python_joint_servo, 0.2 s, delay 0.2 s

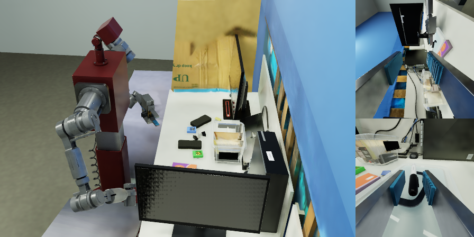R joints 116 -59 -1 78 -77 -49 -46, 431 -190 48, 91 37 -21, 37 -93 -4, 29. L joints -40 -69 116 -122 58 -31 44, 223 122 181, 52 -85 0, 0 0 -100, 42. Camera 503 -1498 1314, -9 82 -56, 99 10 0
right.servo_j([2.025, -1.037, -0.013, 1.354, -1.340, -0.849, -0.809])
right.gripper.move(0.029)
left.servo_j([-0.699, -1.205, 2.028, -2.124, 1.019, -0.540, 0.766])
left.gripper.move(0.042)

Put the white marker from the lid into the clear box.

right.servo_j([2.034, -1.049, -0.041, 1.290, -1.388, -0.852, -0.728])
